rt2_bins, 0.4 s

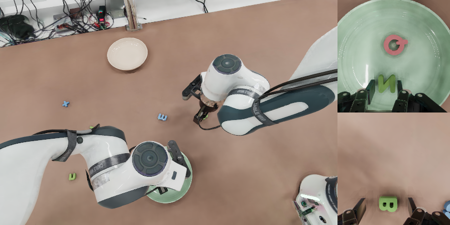R 394 -209 15, 0 0 -100, 59 -81 0, 69. L 197 38 34, 0 0 -100, -98 -22 0, 36. Camera 141 1 747, 38 -8 -92, -22 -98 0

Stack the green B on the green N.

0 128 128 128 128 128 128 247 135 134 161 128 129 133 117
